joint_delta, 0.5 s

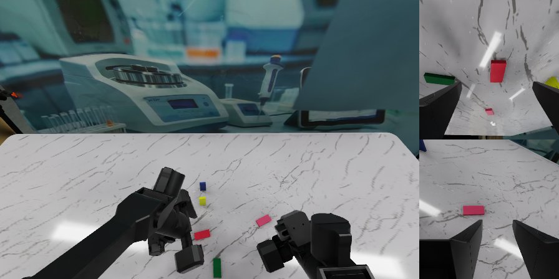R joints 3 84 38 4 0 -21, 386 -203 83, 75 5 -66, 29 -92 27, 36. L joints -18 115 78 -37 23 -127, 388 27 40, 14 -45 -88, 96 28 1, 86. Camera 182 -11 619, 69 1 -72, 1 -100 -1

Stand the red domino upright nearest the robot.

R500500500500500500502 L501513501506503507461
